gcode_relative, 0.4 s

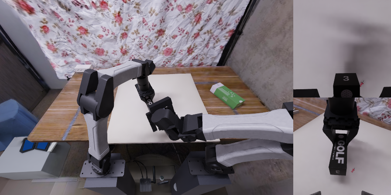R 191 -27 122, 85 26 -46, 37 -91 19, 74. L 325 29 106, 22 -9 -97, 31 -94 16, 31. Camera -149 37 634, 69 0 -72, -2 -100 -2

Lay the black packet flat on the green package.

T1 G91 G1 X-0.6 Y2.3 Z-0.6 A-0.1 B-0.1 C0.1 S74.0
T2 G91 G1 X0.6 Y1.2 Z0.0 A0.0 B0.1 C-0.1 S0.0
